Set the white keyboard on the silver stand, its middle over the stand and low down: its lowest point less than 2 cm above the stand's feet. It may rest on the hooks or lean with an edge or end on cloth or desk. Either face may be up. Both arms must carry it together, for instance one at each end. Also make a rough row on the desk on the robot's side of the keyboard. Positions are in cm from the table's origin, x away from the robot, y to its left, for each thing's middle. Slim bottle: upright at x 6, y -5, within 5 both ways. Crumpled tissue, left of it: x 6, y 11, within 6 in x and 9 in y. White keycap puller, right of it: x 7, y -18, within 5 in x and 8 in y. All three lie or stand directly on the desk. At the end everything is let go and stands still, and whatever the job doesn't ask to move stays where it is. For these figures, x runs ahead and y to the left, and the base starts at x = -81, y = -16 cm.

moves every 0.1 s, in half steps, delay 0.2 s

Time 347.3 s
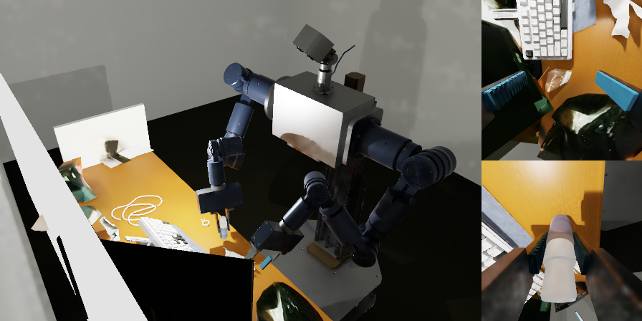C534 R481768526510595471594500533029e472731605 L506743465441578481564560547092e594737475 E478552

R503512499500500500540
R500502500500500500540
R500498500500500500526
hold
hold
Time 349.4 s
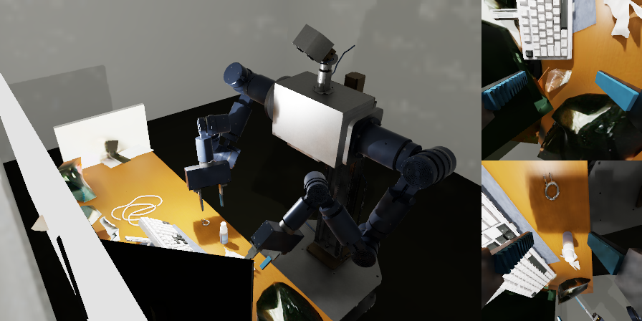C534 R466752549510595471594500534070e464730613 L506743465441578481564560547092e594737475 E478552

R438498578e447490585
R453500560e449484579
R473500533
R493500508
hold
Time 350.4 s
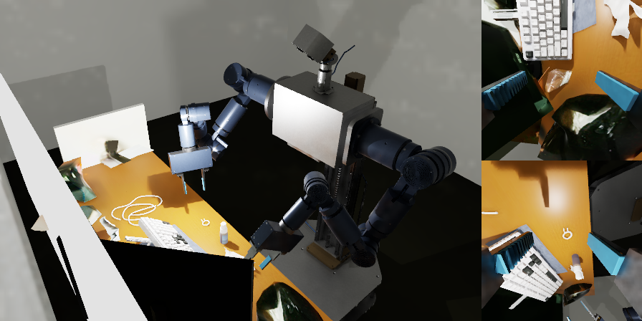C534 R451752567510595472594500533070e454730631 L506743465441578481564560547092e594737475 E478552

hold
hold
hold
hold
hold
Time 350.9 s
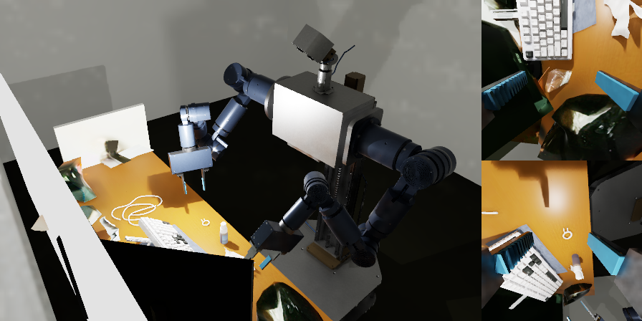C534 R451752567510595472594500533070e454730631 L506743465441578481564560547092e594737475 E478552

hold
hold
hold
hold
hold
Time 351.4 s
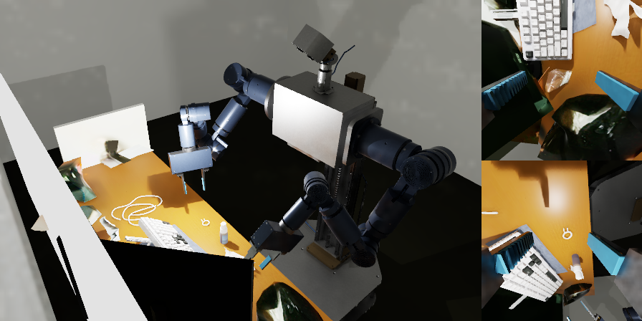C534 R451752567510595472594500533070e454730631 L506743465441578481564560547092e594737475 E478552

done
